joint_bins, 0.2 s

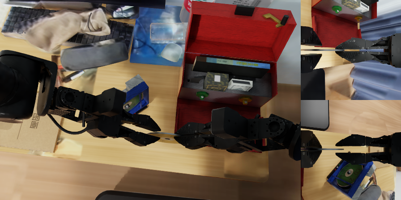R joints -36 -60 49 -142 -44 55 32, 297 -15 168, 1 67 -74, 100 -2 0, 4. L joints 50 157 -6 -122 72 -42 -7, 298 57 164, -1 -76 -65, -100 1 0, 17. Camera 155 49 835, 33 4 -94, 11 -99 0

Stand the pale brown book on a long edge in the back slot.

128 128 128 128 128 128 128 0 122 126 123 126 127 126 123 42
